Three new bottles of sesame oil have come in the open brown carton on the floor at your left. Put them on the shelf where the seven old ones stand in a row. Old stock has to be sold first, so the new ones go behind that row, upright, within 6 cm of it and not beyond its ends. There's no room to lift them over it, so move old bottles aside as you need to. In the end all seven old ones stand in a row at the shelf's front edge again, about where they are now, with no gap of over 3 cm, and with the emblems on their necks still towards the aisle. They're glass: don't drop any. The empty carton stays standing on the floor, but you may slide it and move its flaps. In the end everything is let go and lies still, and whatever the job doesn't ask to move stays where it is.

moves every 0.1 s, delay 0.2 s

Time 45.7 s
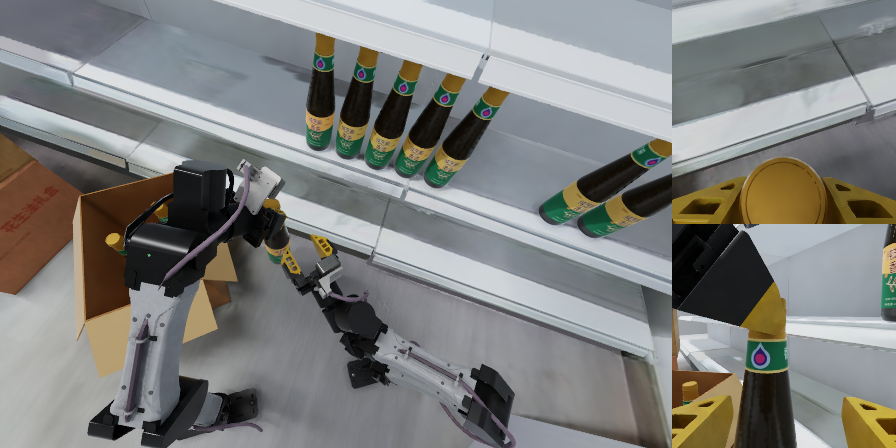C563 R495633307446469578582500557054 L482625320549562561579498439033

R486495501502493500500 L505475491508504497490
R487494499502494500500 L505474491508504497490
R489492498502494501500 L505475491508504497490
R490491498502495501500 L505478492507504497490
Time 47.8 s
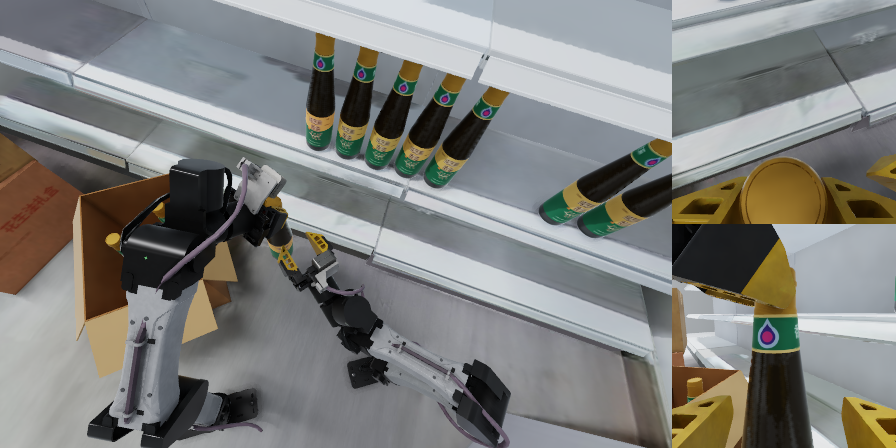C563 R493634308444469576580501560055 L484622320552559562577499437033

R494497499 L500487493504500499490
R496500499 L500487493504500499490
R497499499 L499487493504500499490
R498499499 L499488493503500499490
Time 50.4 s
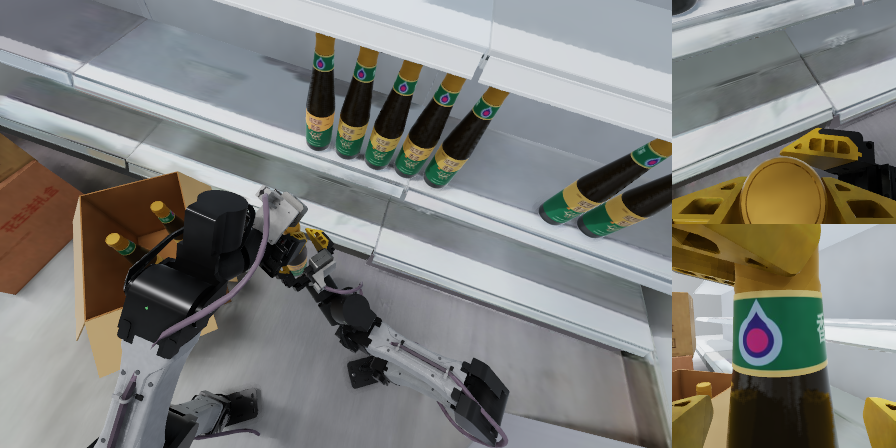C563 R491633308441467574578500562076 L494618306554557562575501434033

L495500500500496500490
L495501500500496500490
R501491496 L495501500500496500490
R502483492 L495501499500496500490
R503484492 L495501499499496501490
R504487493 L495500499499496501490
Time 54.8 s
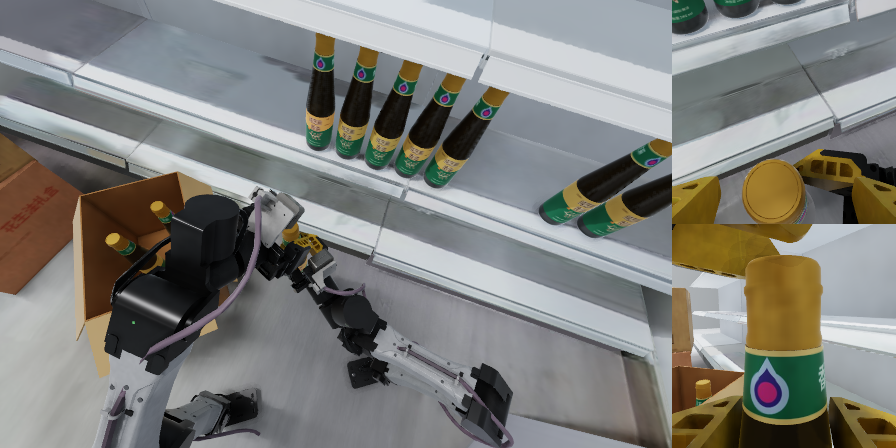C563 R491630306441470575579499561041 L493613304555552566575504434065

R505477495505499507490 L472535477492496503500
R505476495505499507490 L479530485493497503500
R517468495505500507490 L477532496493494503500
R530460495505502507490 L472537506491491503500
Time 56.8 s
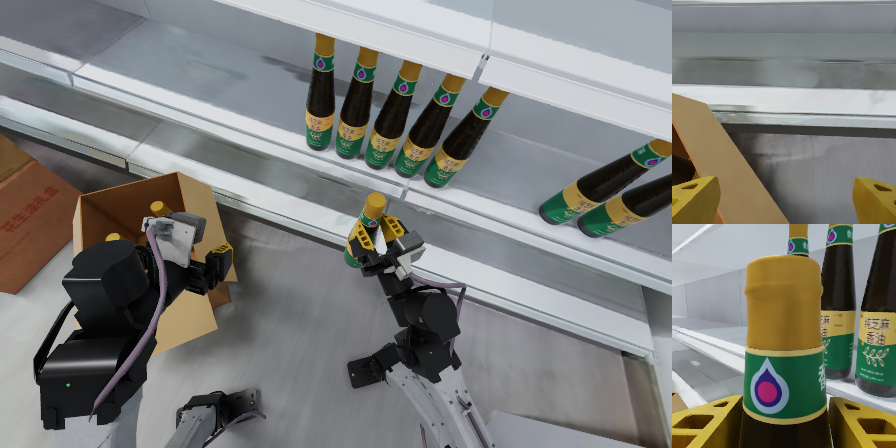C563 R531606310460471587591499542041 L451624301519551584597502477065

R534449480510498504490 L458538512489480499500
R521454478510496503490 L466537509489484499500
R515458477509494502490 L465536509489483498500
R518460479508494501490 L461539510489482498500
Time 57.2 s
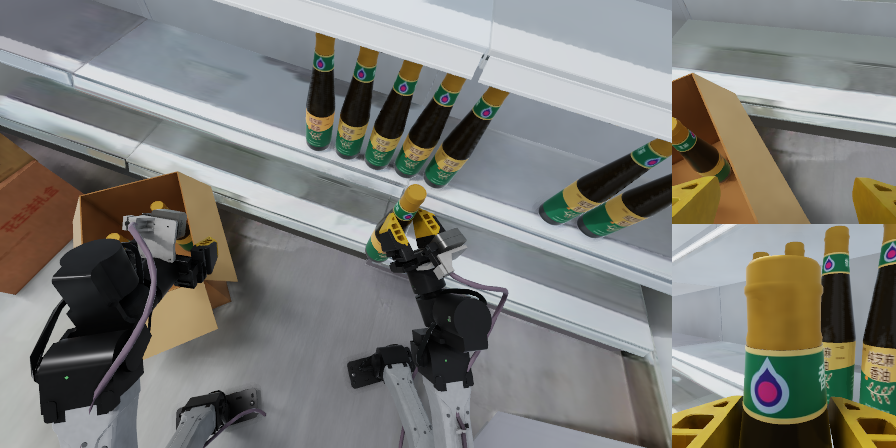C563 R544597308467467588594501535041 L442626303508550586599502490065

R528458481508498501490 L456541512489480498500
R516464483507496500490 L464541510488483498500
R512470484504494500490 L464542510487483497500
R517471486504495500490 L460543510488482497500
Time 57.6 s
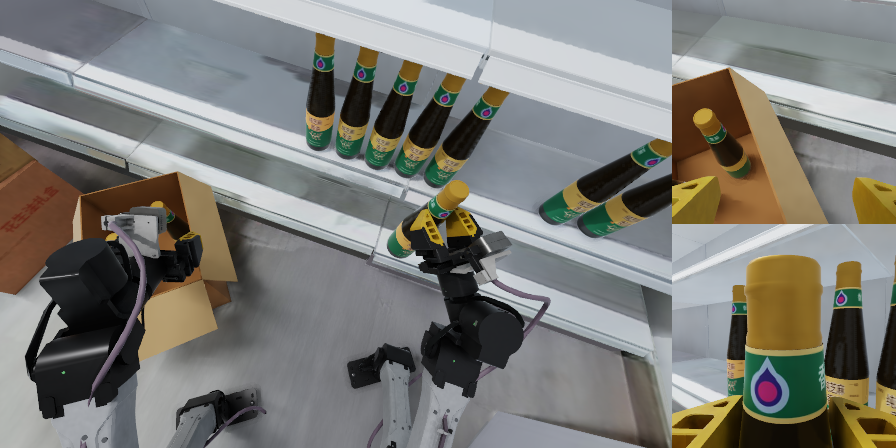C563 R555589306470461587595500532041 L434627305496549587600502503065

R528468488504499500490 L454544511488480497500
R520476491 L463544509487483496500
R522480493499499504490 L462546507488483496500
R526477492500501504490 L457547505489481496500
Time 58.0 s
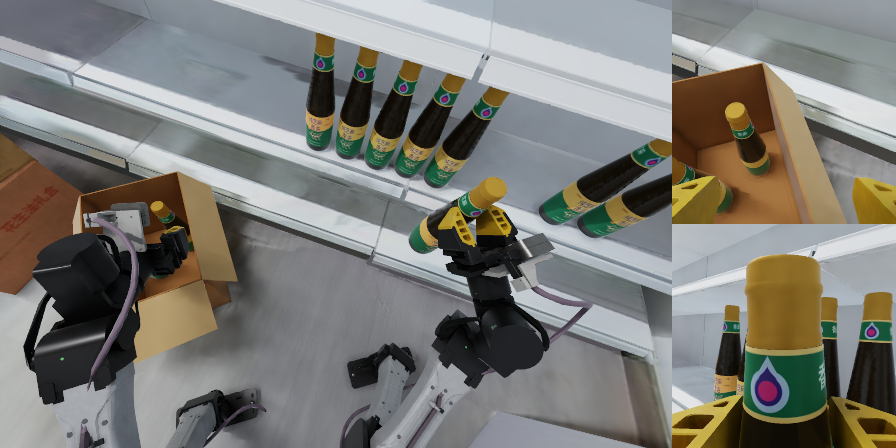C563 R563583304469459586594495532041 L424630307486550585599501516065

R535470491503504504490 L451550504488479496500
R528475494503503506490 L461548503488483496500
R529477496503503508490 L460551500488484496500
R532476496504504507490 L457554496489483496500
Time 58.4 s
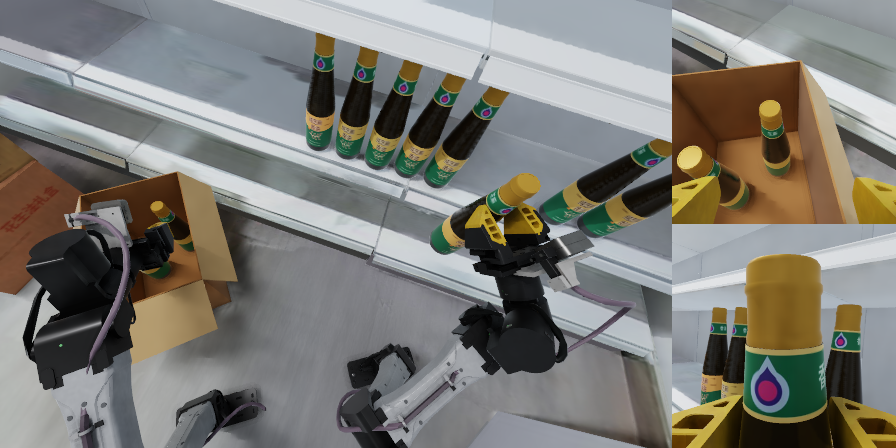C563 R573579303469461587595494531041 L414633309474550583595500530065

R533469493507506504490 L454557495488482495500
R525471493507505505490 L463555495488485495500
R520475495508503505490 L468552495489487495500
R515476495509503503490 L471549493489488495500
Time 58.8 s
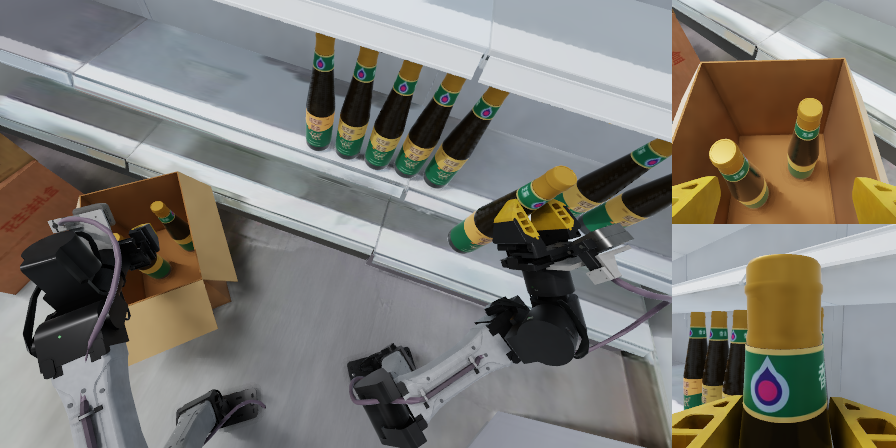C563 R583576305472462588596498529041 L404638308465550579591500541065

R514475495509503503490 L472549492489489495500
R514476494509504503490 L475548493489490495500
R512477493510504502490 L478548494489491495500
R510478493510504502490 L480546495489491495500
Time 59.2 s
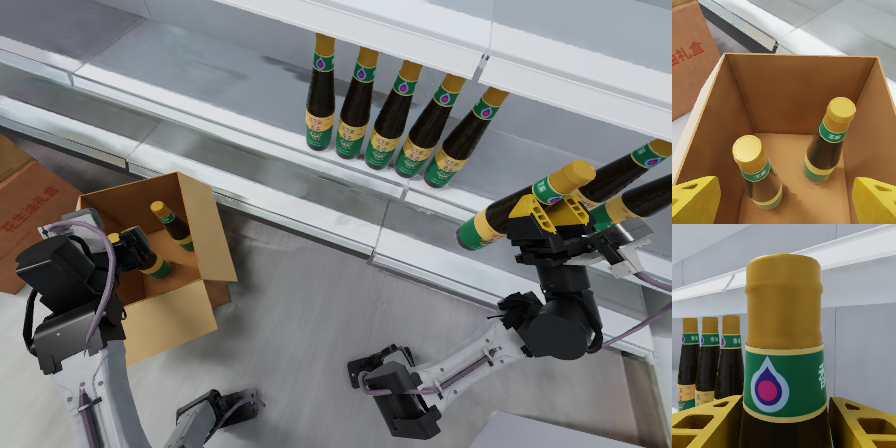C563 R586575306472462588595500530041 L398642307460550577588499547065

R509477493510504502490 L481545495489492495500
R509477492510505502490 L482545494489492494500
R509477492510505501490 L482545494489492494500
R510477492511505501490 L483545494490492494500
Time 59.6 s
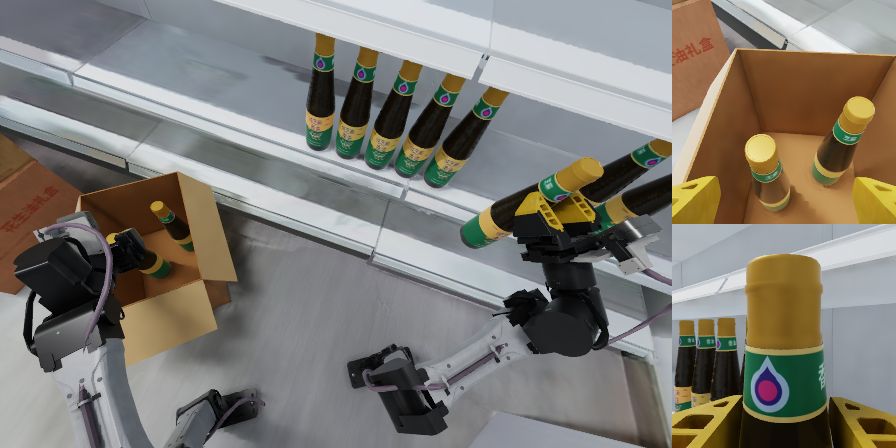C563 R588574307472461588595500531041 L395644306458551575587500549065

R509478492511505502490 L485543495490493495500
R508479492510505502490 L488542495490493494500
R506478491510505502490 L489540495490494494500
R506478491510505502490 L489539495490494495500
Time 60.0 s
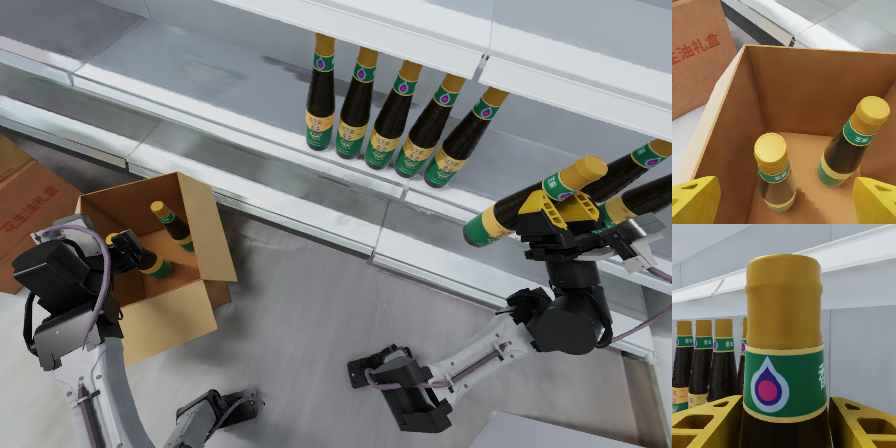C563 R589574307472461588595500531041 L393645306457551575586499551065

R506478491510505502490 L490539495490494495500
R506479491510505502490 L490539495489494495500
R506479491510505502490 L490539495489494494500
R507479491510505502490 L491539495490494495500
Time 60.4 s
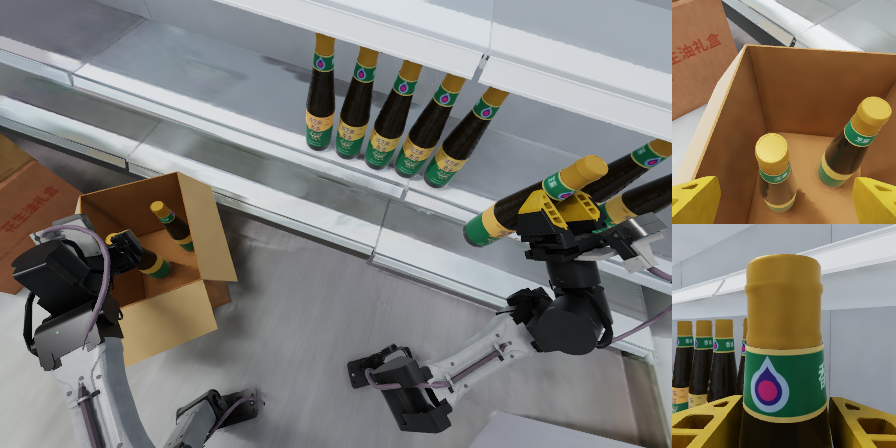C563 R589574307472461588595499530041 L393645306456551574586499551065

R506479491510505502490 L491538495490494495500
R507479491510505502490 L491538495490494494500
R507479491510505502490 L491538495490495494500
R506479491510505502490 L491537495490495495500
R506479491510505502490 L491538495490495495500
R506479491510505502490 L491538495490495495500
R506479491510505502490 L492538495490495495500
R506479491510505502490 L492538496490495495500
R506481492510504503490 L491538495490495495500
R506485494508503503490 L491537495490495495500
R505490496506502503490 L492538496490495495500
R505492497505502502490 L492537496490495495500
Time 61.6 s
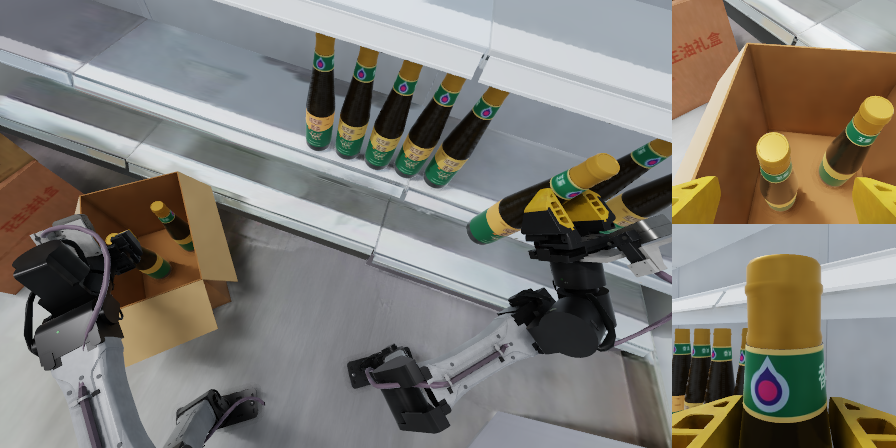C563 R589571306474457587596498528041 L393645306456551574586499551065

R504493497505502502490 L491537495490495495500
R504493497505502502490 L491537495490495495500
R504493497505502501490 L491537495490495495500
R504494497504502501490 L492537496490495495500
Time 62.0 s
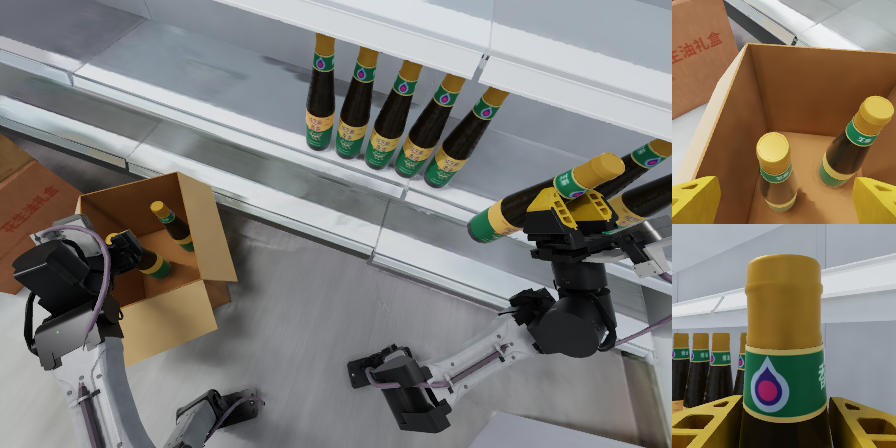C563 R590570306474457586596499528041 L393645306456551574586499551065

R503494497504502501490 L491537496490495495500
R503494497504501501490 L492533496491495495500
R503494497504501501490 L494528495492496496500
R503494497504501502490 L494527495492496496500
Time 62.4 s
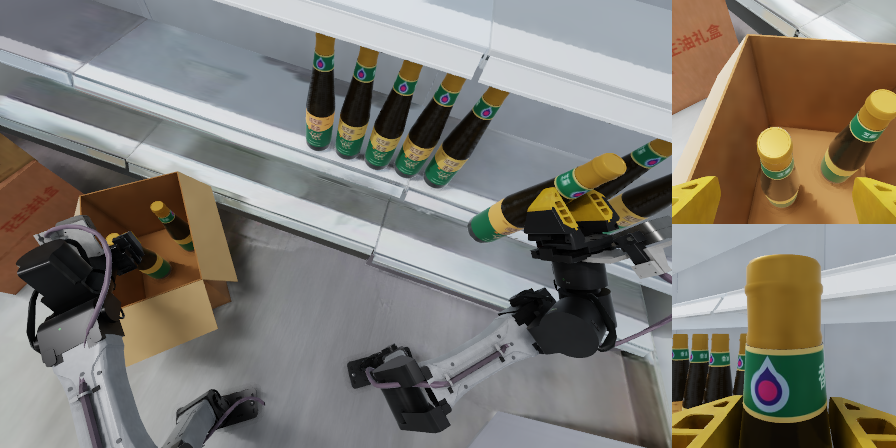C563 R590570305474456586596499528041 L392648306456553573585500552065

R503494498504502502490 L494527495492496496500
R503494498504502501490 L494526495493496496500
R502494497504502501490 L494526495493496496500
R502493497504502501490 L494526496493496496500
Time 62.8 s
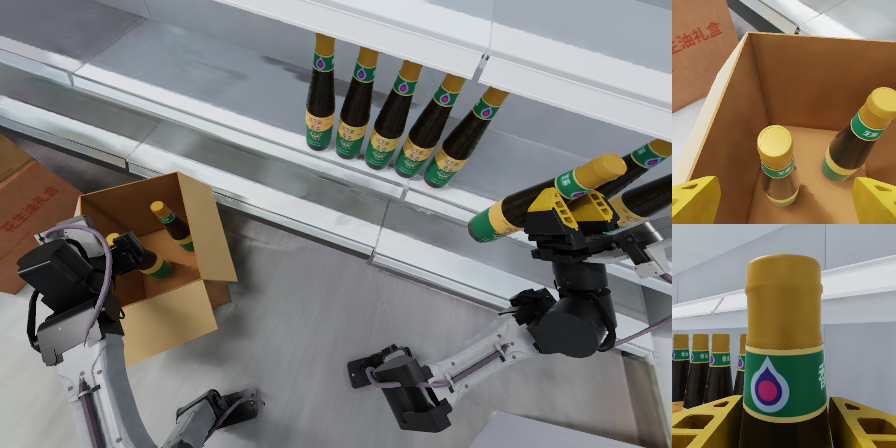C563 R590570306474456586596499528041 L392648306456553572585500552065

R502494497504502501490 L494526496493496496500
R502493497504502501490 L494526496493496496500
R507495507504501501490 L488536504493496496500
R511497516504500502490 L482547513493496496500
R514498520504500502490 L481549516493496497500
R511502526503499500490 L481546517494497497500
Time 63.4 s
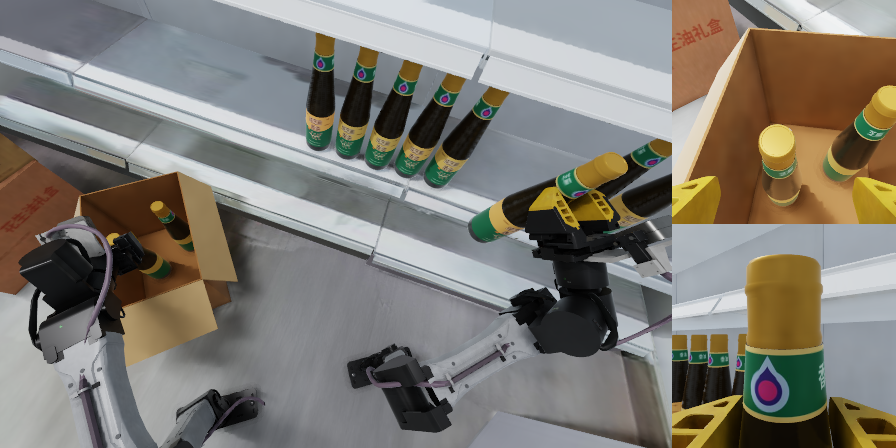C563 R591570307474456586596500529041 L390653308456554571585500553065

R506502529503498498490 L481541519496497498500
R501500526503498497490 L482539518496497498500
R501498530502498496490 L488534509495497497500
R501497535502498496490 L494524501495497497500
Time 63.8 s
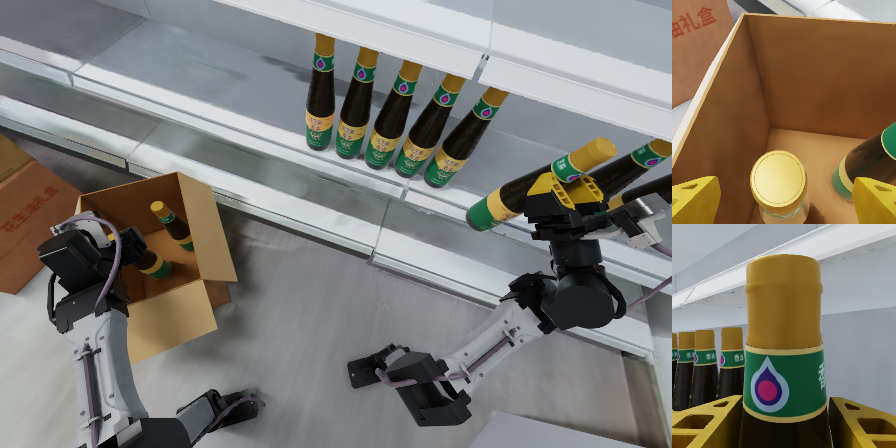C563 R595574318471458586594504533041 L384662316455555571584500554065

R500496528503499495490 L497515497496498498500
R502494530503499495490 L497513497497498498500
R502490533503498495490 L497513497497498498500
R500488536504497495490 L497513497497498498500
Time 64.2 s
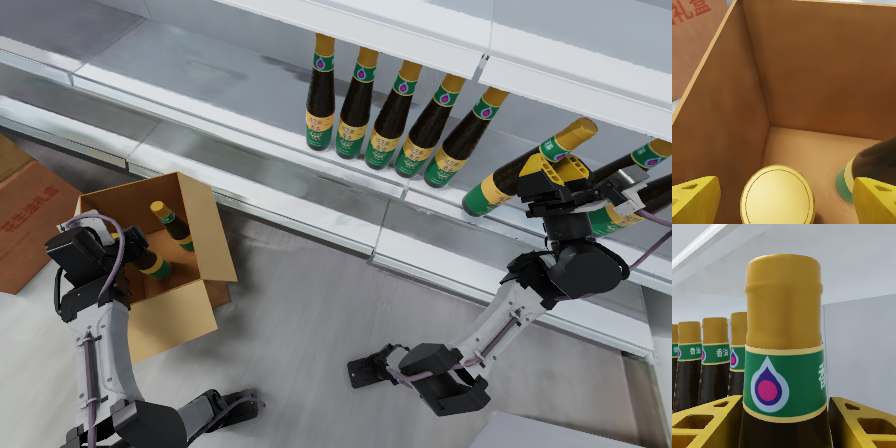C563 R597575329467461586593505537041 L383665317456557570584500554065

R497491538503496496490 L497513497497498498500
R495492539502495496490 L497513497497498498500
R492491538503494496490 L498513498497498499500
R488491537503494496490 L499511498497499499500
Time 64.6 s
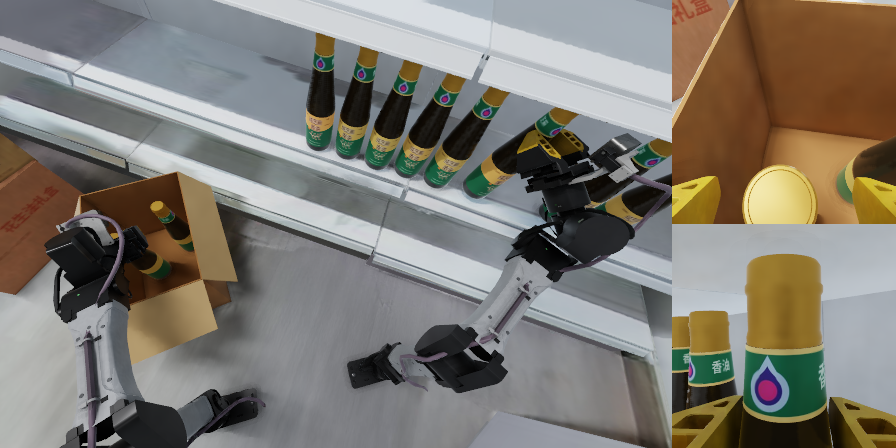C563 R598574343461463584590504543041 L383666317456557569584500554065

R486492538503494496490 L499506499
R484492536503494496490 L500503499
R478493533503496495490 L500503499
R474493529502498496490 L500503499
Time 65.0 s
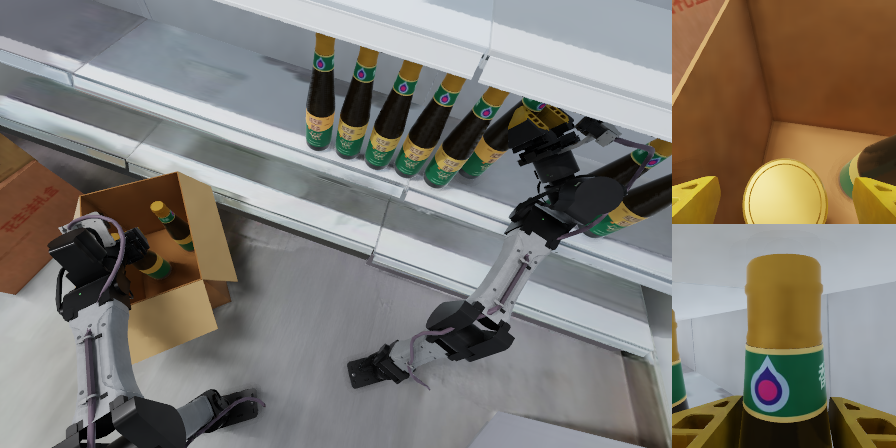C563 R596574358454464581586504551041 L382668316456558568584500555065

R474491520504499495490 L500502499
R481496512504500494490 L500502499
R490503506503500495490 L500502499
R495508505501500496490 L500502499
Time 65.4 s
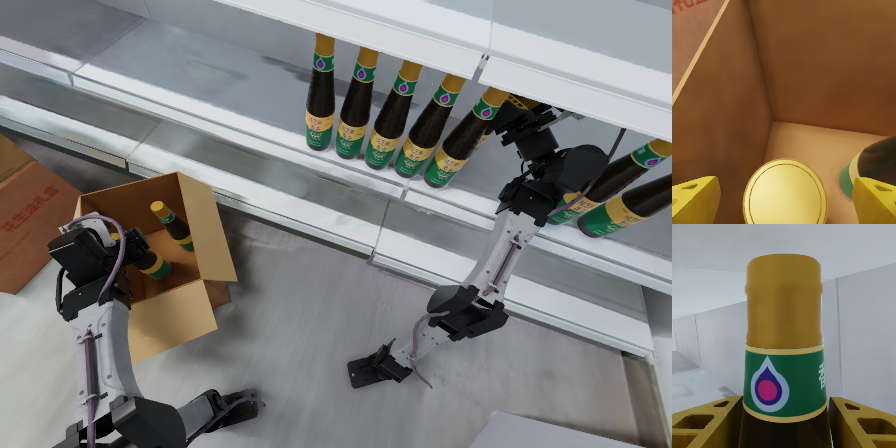C563 R590575367451467581584505553041 L382668316455558568584500555065

R497510507 L500502499
R497514509499499498490 L500502499
R498516510498498499490 L500502500
R497516510497498499490
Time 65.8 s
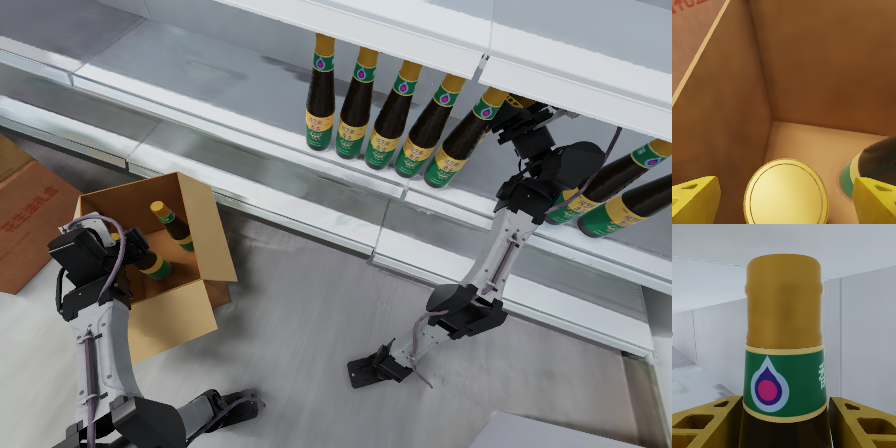C563 R590576368451468581585502552041 L382668316455559568583500555065

R496515509497498499490
R497517510496497499490
R497520511496497500490
R497520511496497500490
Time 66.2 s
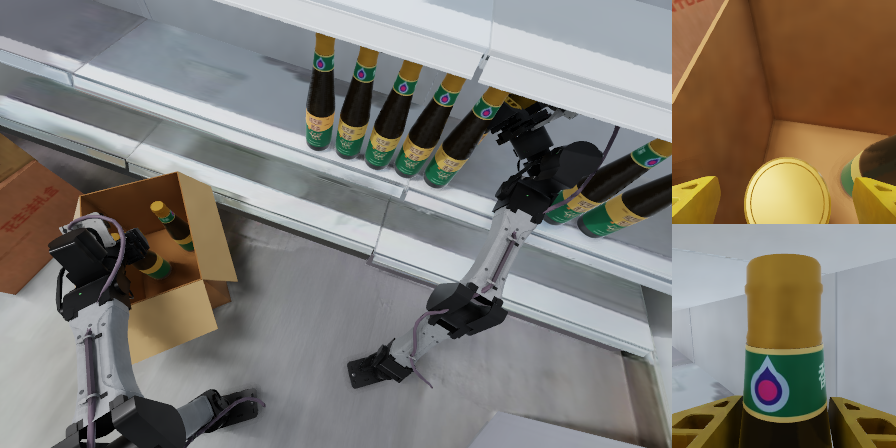C563 R591577369452468581586502552041 L382668316455559567583500555065

R497520511495497500490
R497520511495497500490
R497520511495497500490
R496520511495496500490
R496520511495496500490
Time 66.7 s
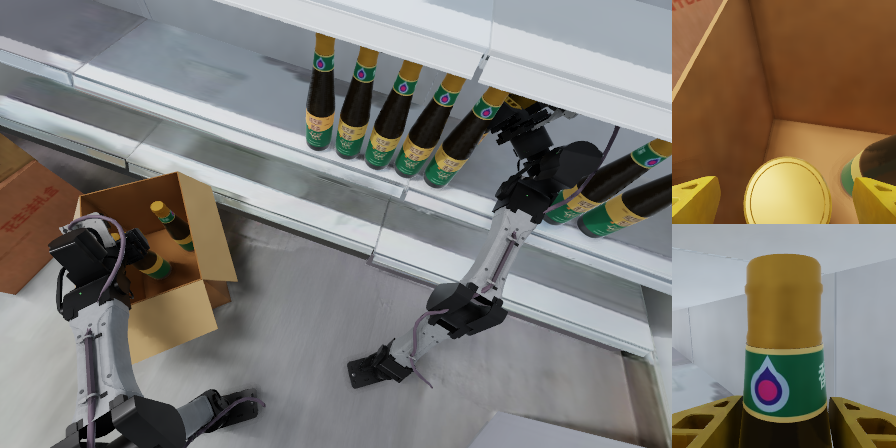C563 R591577369452468581586502551041 L382668316455559567583500555065

R496520511495496500490
R496520511495496500490
R496520511495496500490
R496520511495496500490
R497519510495496500490
R498519510495496501490
R499518510495497501490
R499518510495497501490
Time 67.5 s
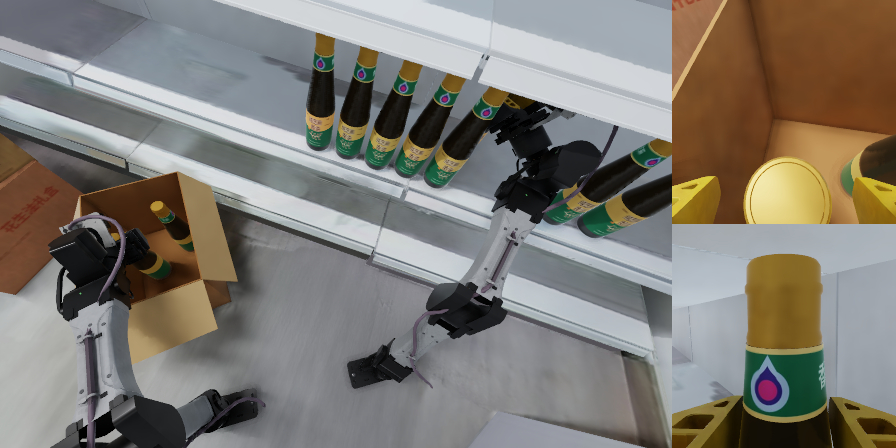C563 R590577369451468581586501552041 L382669316455559567583500555065

R500509505498498501515 L500500500500500500460
R500501500500499500515 L500500500500500500460
R500501501500499501513 L500500500500500500460
L500500500500500500467
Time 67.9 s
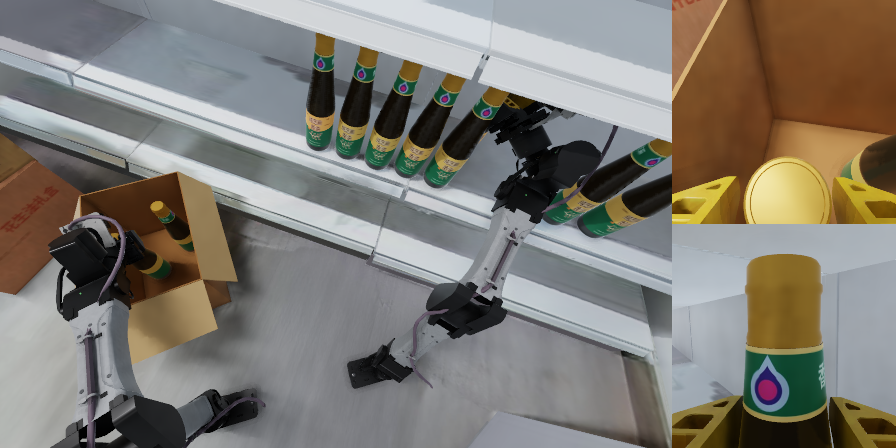C563 R590577369451468581586500552054 L382669316455559567583500555033

R505502492 L501485499501500500468
R510503483 L501470498502500501468
R513504476 L501455498503500502490
R510498472 L499452501505500504490
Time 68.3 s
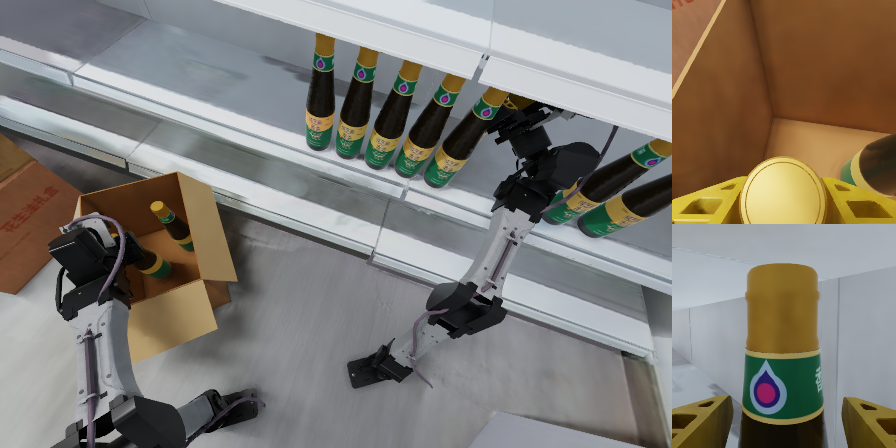C563 R591578370452466581586500552055 L383668315456562566583500555033

R507493462499501499500 L497439504509500506490
R505494455499503499500 L496426506511500508490
R501493462 L495428507513500509490
R500491459500502498500 L496421507515500510490
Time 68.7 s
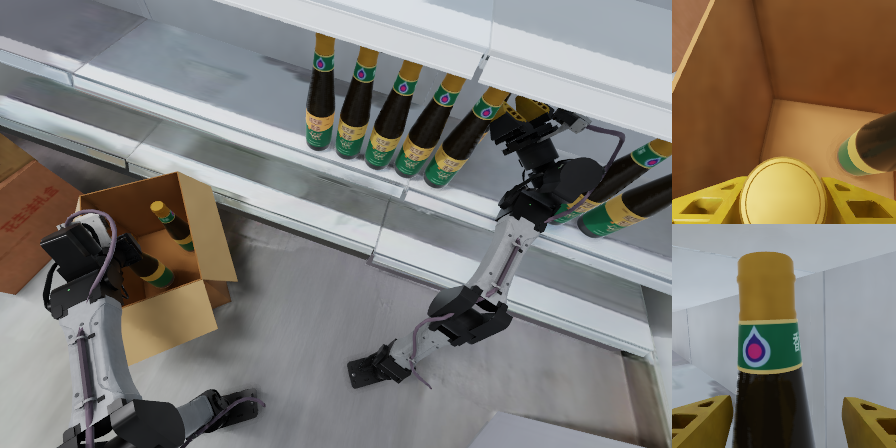C563 R597580362455467583587503549055 L384665313459568561583500555033

R498494468 L497431504513500509490
R500498462499503498500 L499427501513500508490
R499499456499504499500 L500421500514500509490
R497497449500505498500 L501414499515500510490
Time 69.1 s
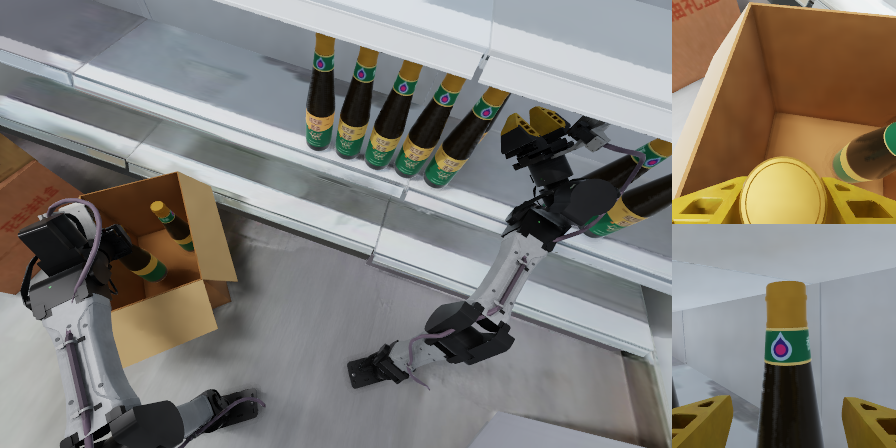C563 R598579353459466584589503545055 L384655314458565563583500555033

R494494460500503498500 L500425500514500510490
R493495473 L500437500513500509490
R492500472498501499500 L503439495513500509490
R493504463497503499500 L506432491514500509490
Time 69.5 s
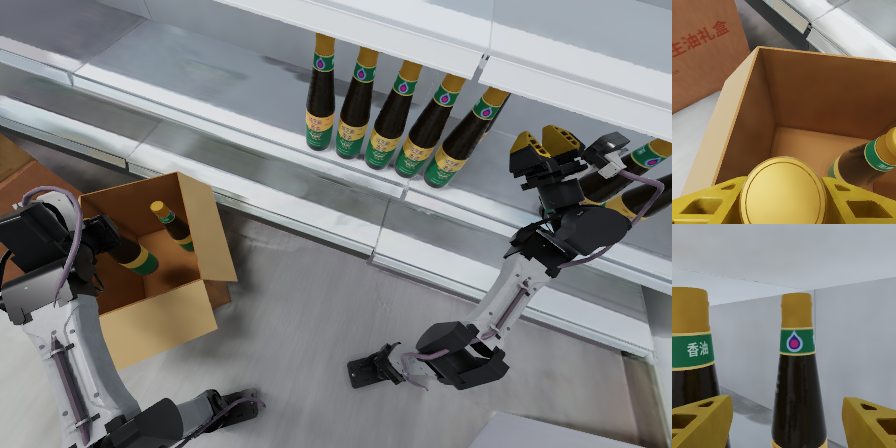C563 R598576341463465586592501539055 L384643313456561566583500555033

R488501452499504498500 L507419489516500511490
R485496462500502497500 L506424491516500511490
R487497475 L505433493515500510490
R486505477497500500500 L508435488515500510490
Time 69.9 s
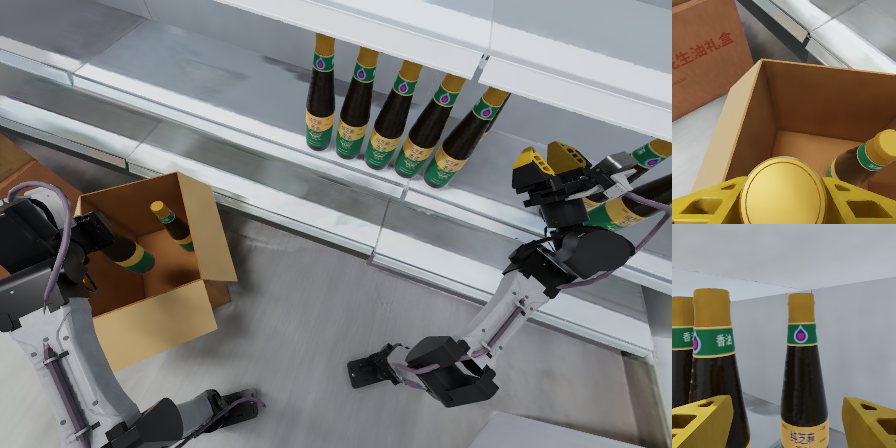C563 R597577330469465588594500534055 L385634312455558568583500555033

R484512471497501501500 L511427483516500511490
R483508474 L510429484517500511490
R477504469499500498500 L513421481519500512490
R485505479 L512430482517500511490
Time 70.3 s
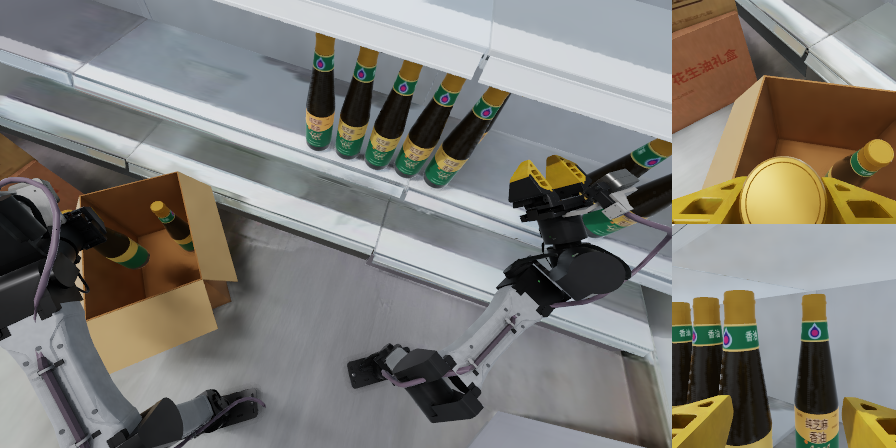C563 R594578324471465589595501532055 L386629311454555569583500555033

R490506485 L512431481517500511490
R482512487497498500500 L515424477518500512490
R485513490497498500500 L515428477517500512490
R486507491 L514431479517500512490
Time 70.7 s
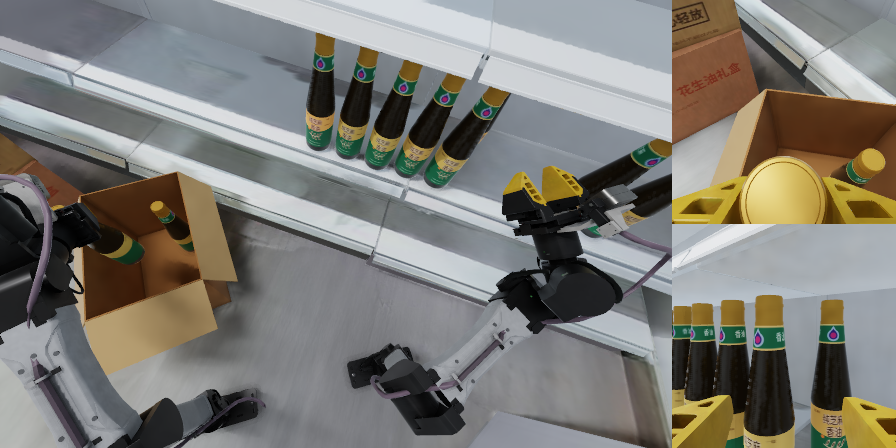C563 R590579319471465589595501531055 L387624310453553570583500555033

R479510490 L516425476519500512490
R483512493498498500500 L515429477518500512490
R486508494 L514432479517500511490
R480510492 L517427475518500512490
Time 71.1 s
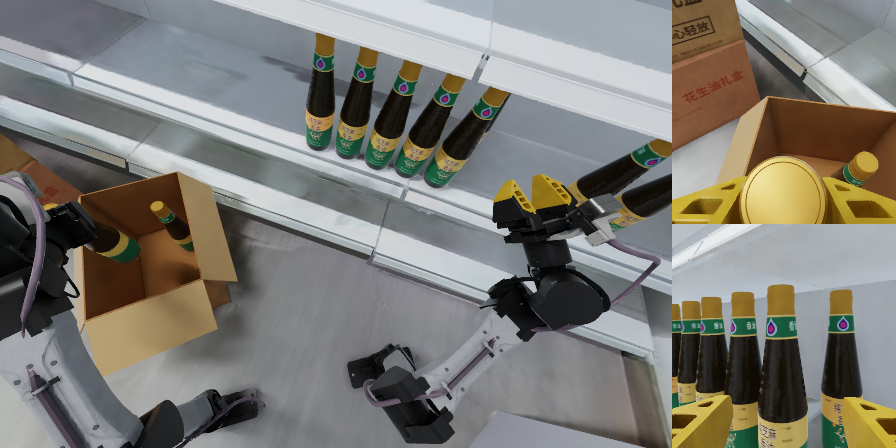C563 R586582316471466589595503532055 L388619308451549572583500556033

R484511494 L516431476517500511490
R484508493500498498500 L515433477517500511490
R478510493500498497500 L519427473518500512490
R482512496 L518432474517500511490
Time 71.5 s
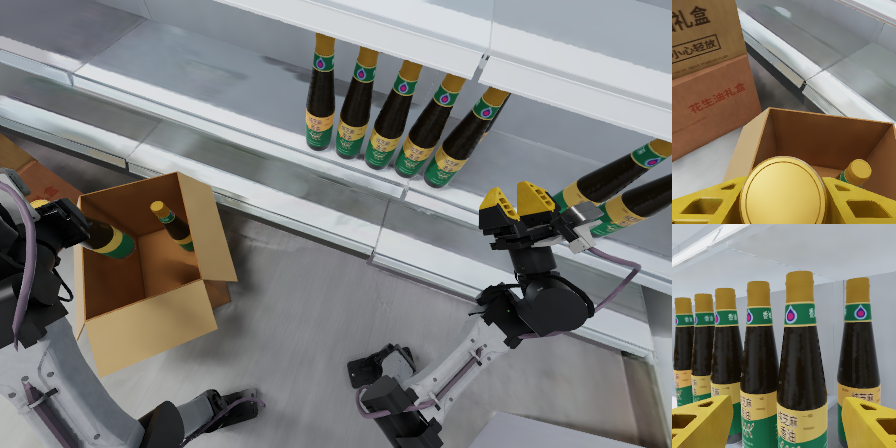C563 R581584314470466589594502533055 L389613307450545574583500556033

R474514493500498498500 L521423471519501513490
R481509494 L519431474518501512490
R475514494501498498500 L522425471519501512490
R484511496 L520434474517501511490
